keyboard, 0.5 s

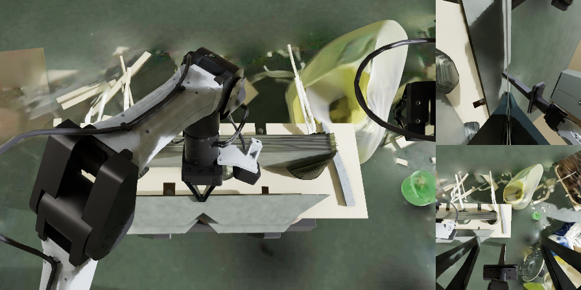R 292 402 232, 0 88 48, 100 -2 3, 98. L -24 628 183, -1 86 -52, 2 -52 -86, 1. Camera 712, 1 91 41, 100 -1 0

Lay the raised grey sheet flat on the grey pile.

L> d1 f1 x1
